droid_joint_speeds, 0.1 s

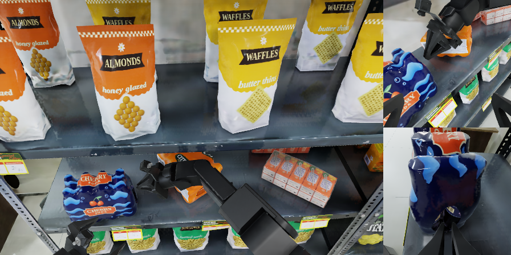R joints -51 -8 42 -42 -13 52 16, 525 192 116, 12 87 -48, 99 -7 11, 8. L joints -20 -44 6 119 30 -24 -17, 338 251 173, 79 -55 -29, -61 -75 -25, 99. Camera -14 29 869, 73 -1 -68, -4 -100 -2

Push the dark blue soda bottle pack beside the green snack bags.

[0.06, -0.04, 0.05, 0.25, 0.11, 0.06, -0.30, 1.00, 0.00, 0.00, 0.00, 0.00, 0.00, 0.00, 0.00, 0.00]
